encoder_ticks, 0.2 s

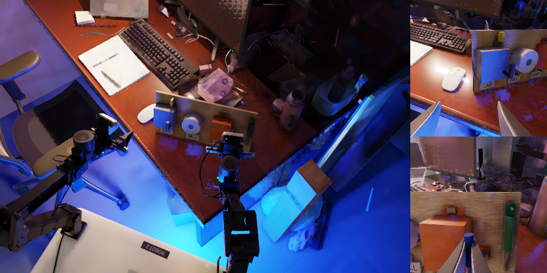R joints 25 102 50 48 10 2, 482 -118 164, 96 25 -9, 24 -97 -4, 10. L joints -3 55 30 9 11 -4, 348 247 182, 92 -24 -31, -21 -97 12, 65. Camera -153 -269 1244, 47 19 -86, 37 -93 0
2331,3204,2619,2591,2166,2073,10,2012,2678,2392,2152,2169,2006,65

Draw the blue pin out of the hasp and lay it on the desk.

2378,3116,2593,2435,2221,2106,0,2012,2678,2392,2152,2169,2006,65
